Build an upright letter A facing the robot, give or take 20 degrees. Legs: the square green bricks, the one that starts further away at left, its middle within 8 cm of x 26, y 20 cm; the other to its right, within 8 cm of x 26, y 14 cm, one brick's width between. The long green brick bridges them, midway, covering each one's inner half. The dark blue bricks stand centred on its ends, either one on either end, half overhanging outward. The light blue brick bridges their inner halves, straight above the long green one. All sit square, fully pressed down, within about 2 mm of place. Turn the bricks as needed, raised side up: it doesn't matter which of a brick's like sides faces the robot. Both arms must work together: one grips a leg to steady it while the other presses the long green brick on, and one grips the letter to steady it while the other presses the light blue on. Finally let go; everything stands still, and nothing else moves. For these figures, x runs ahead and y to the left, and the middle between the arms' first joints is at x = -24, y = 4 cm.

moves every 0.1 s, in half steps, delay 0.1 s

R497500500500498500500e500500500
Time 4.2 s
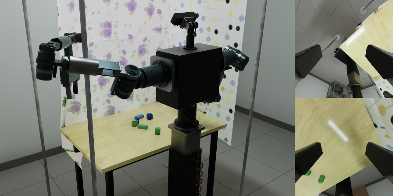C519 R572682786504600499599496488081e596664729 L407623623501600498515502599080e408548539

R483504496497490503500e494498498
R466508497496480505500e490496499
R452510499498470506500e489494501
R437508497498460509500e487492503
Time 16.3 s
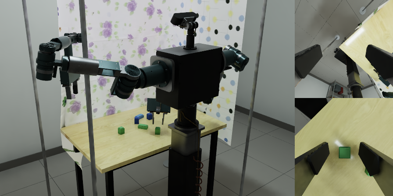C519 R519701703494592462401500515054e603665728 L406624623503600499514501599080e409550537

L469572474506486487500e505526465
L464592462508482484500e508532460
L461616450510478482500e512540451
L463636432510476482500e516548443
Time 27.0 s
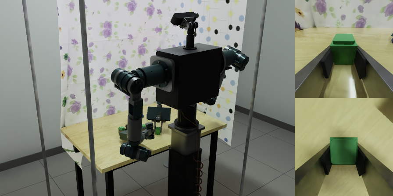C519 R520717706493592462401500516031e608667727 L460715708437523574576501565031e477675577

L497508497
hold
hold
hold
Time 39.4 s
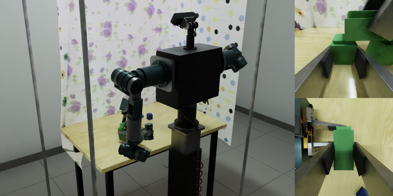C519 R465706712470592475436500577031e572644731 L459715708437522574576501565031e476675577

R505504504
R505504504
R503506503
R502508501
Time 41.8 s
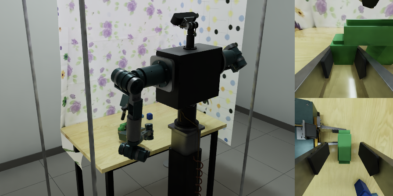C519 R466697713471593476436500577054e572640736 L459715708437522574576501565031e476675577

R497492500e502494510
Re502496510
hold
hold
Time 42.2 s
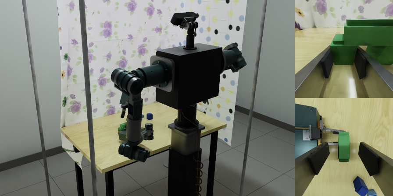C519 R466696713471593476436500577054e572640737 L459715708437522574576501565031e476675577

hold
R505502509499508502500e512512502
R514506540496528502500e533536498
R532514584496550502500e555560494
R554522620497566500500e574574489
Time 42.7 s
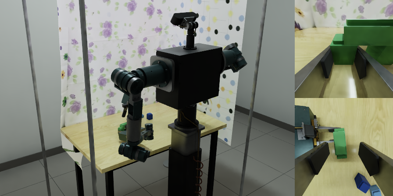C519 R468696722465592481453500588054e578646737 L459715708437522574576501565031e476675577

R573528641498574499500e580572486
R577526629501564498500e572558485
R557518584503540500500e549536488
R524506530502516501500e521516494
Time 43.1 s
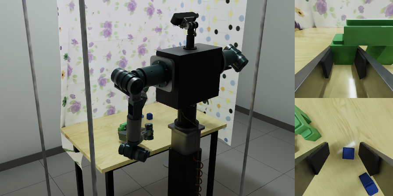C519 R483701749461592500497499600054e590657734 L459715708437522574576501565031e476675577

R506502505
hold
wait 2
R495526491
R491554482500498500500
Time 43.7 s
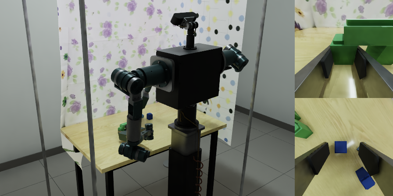C519 R483703750460592501499499600054e593659733 L459715708437522574576501565031e476675577

R497558485
R501554493
R501538498
R501526498
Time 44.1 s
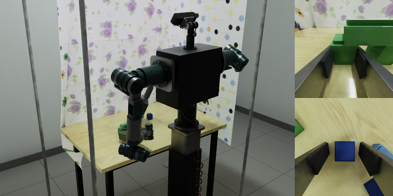C519 R483715748461592500498499600054e594661731 L459715708437522574576501565031e476675577

R500514500
R501510498
R500504500500500500460
R500502500498500499460
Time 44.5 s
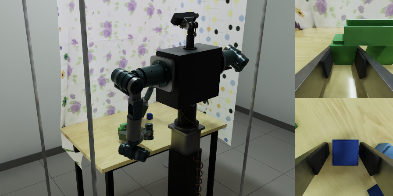C519 R483717748461592500498499600032e594661731 L459715708437522574576501565031e476675577

R500500500500500500468
R500500500500500500470
R501502498500500500470
R500500500500500500470
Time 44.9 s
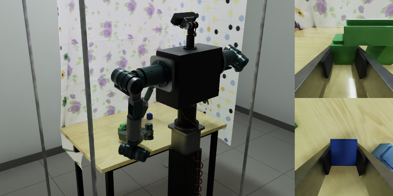C519 R483717748461592500498499600032e594661731 L459715708437522574576501565031e476675577

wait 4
R500470500
R500442500
R489410488502492501490
R482384475502486501490
R456416434500468503490
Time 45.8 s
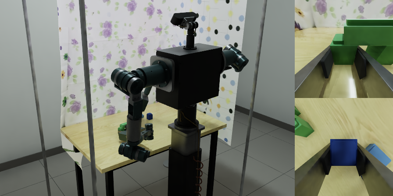C519 R482699745462593498493499600031e589657732 L459715708437522574576501565031e476675577

R432456397499450502490
R428474386500446500490
R427484385500446500490
R433492393500450500490
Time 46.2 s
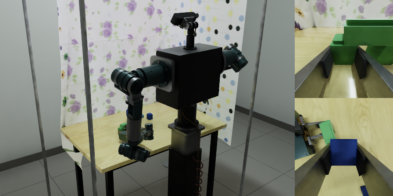C519 R467693721466592483454500589031e576648730 L459715708437522574576501565031e476675577

R440496403500454500490e433434481
R465516445500474500490e464458496
R489532488502494501490
R500532497
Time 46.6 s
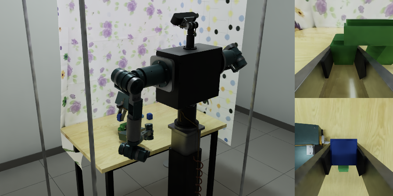C519 R458695708469592475437500577031e566639726 L459715708437522574576501565031e476675577

R501522498
R500514500
R500508500e500492516
R500504500e500490516
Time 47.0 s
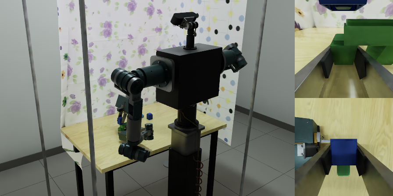C519 R459699707469592475437500577031e566640726 L459715708437522574576501565031e476675577

R501502506
R500500500
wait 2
R500502500
hold
R500502500
R500504500500498500490
R500506500e501494514
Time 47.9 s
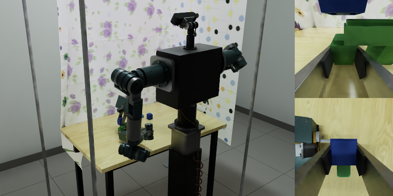C519 R459700708470592475436500577031e566639728 L459715708437522574576501565031e476675577

R501506498e503494515
R503506505
R503506505
R503506503
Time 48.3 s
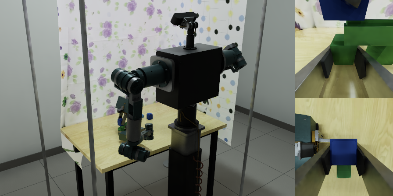C519 R459701708469592475436500577031e567639729 L459715708437522574576501565031e476675577

R503504503
R502506501
R502508501e503494513
R503510500e504494514
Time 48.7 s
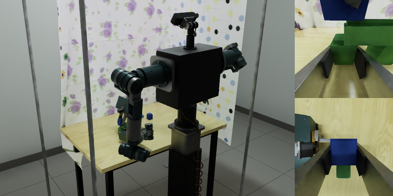C519 R459702708469592475436500577031e567639730 L459715708437522574576501565031e476675577

R502510504
R500504503
hold
hold
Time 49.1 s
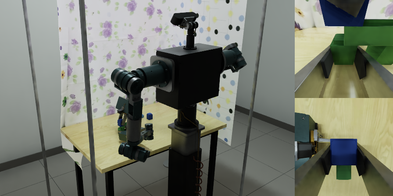C519 R459702708469592475436500577031e567638731 L459715708437522574576501565031e476675577

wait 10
R500500500500500500520
R498498499500500500520
R500500500500500500512
hold
R498480499
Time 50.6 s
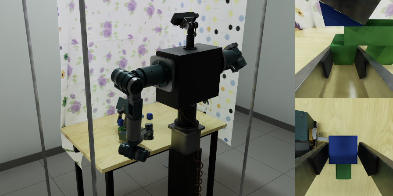C519 R459703708469592475436500577051e567638732 L459715708437522574576501565031e476675577

R498460499
R497446500
R499442502
R497452500e496478520
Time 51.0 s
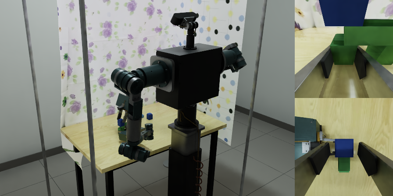C519 R460693708470592475436500577051e566636733 L459715708437522574576501565031e476675577

R497464500e495478519
R499482502
R499494502
hold
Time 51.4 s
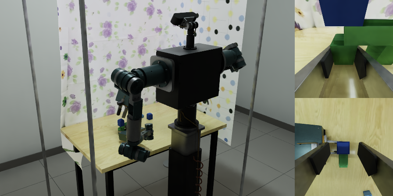C519 R459688708469592475436499577051e566633736 L459715708437522574576501565031e476675577

hold
R507500511e506506502
R527508549503500497500e521522509
R559520598505500494500e541542516
R590530639508502491500e561558520
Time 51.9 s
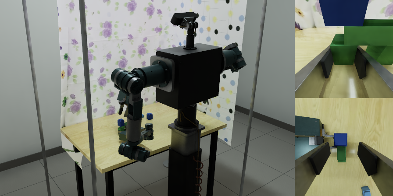C519 R466690719472593477435499576051e572638738 L459715708437522574576501565031e476675577

R619542667510506488500e574564520
R641546677513510485500e583564519
R650542661513510482500e577554514
R636532631510510482500e566540511
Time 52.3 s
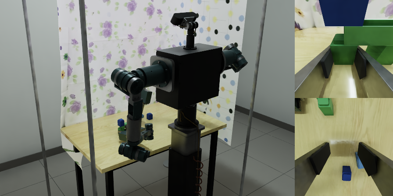C519 R495699755483598488439499579051e585649742 L459715708437522574576501565031e476675577

R585518576506508489500e540524505
R535506529e519510503
R505502504
hold
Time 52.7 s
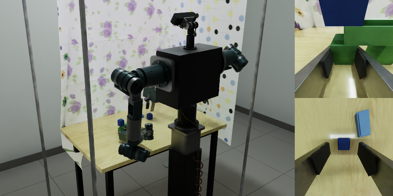C519 R507701766487599492442499581051e593654743 L459715708437522574576501565031e476675577

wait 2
R498528499
R498558499
R503560497
R503554497
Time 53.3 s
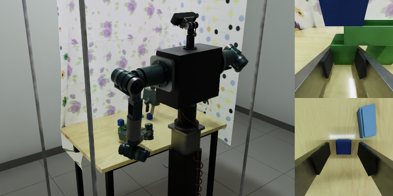C519 R506710766487599491442499582051e594655741 L459715708437522574576501565031e476675577

R501536498
R501524498
R500514500
R500510500
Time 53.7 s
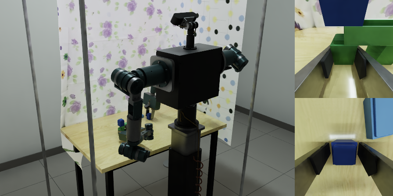C519 R507716766487599491442500582051e594656740 L459715708437522574576501565031e476675577

R500504500500500500460
R500502500500500500460
R500500500500500500470
R498500499500500500470
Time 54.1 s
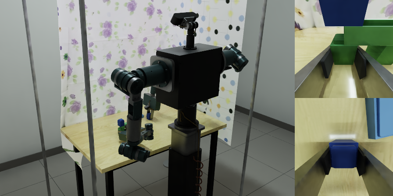C519 R507717766487599491442500582032e594656740 L459715708437522574576501565031e476675577

R498500499500500500470
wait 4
R500472500
R500444500
R488408493
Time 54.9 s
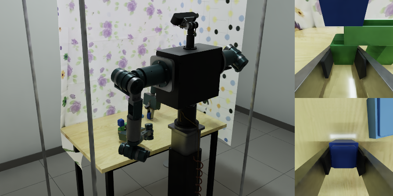C519 R507712765488599491442500581031e593655740 L459715708437522574576501565031e476675577

R483388480
R451420443502498501490
R425456406502496501490
R417474387499492502490
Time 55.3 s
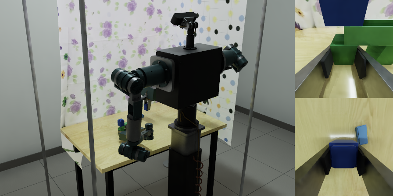C519 R498695754488599491441500581031e584651738 L459715708437522574576501565031e476675577

R419480391499494502490
R417488387500494500490
R417492387501494498490
R428498401e446456468
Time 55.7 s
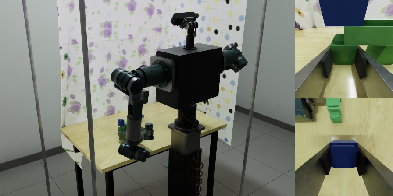C519 R480693730488599491438500579031e571645728 L459715708437522574576501565031e476675577

R435502412500496500490e454454477
R465518455
R490532484
R498528493
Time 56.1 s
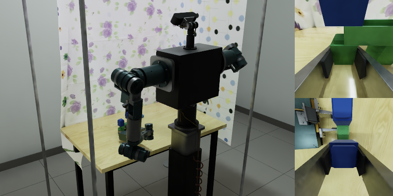C519 R471696718488599491437500577031e564639724 L459715708437522574576501565031e476675577

R503522500e506498518
R500514500e505492522
R500508503
R500504503
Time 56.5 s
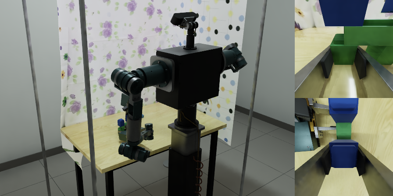C519 R471700718488599491436500577031e565639725 L459715708437522574576501565031e476675577

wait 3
R500502500
hold
R500502500
R502502501
R500504500e505494519
R500506500e503492521
R502506507
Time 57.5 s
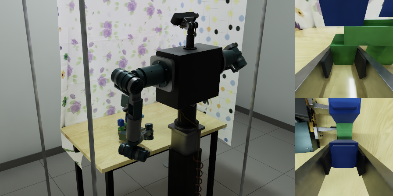C519 R471701718488599491436500577031e565638727 L459715708437522574576501565031e476675577

R505506504
R504506501
R503506503
R502506501e504496517
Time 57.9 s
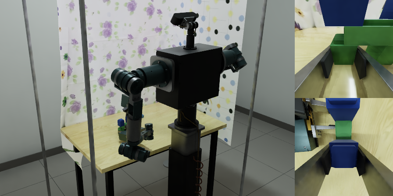C519 R472701718488599490436500577031e565638728 L459715708437522574576501565031e476675577

R502508501e504494517
R505510504
R502506501
R500504500
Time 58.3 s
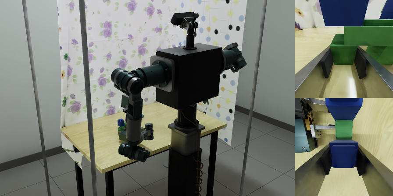C519 R472702718488599490436500577031e566637730 L459715708437522574576501565031e476675577

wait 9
R502504501
hold
R500500500500498500524
R498496499500498500524
R500500500500500500515
hold
R500480500
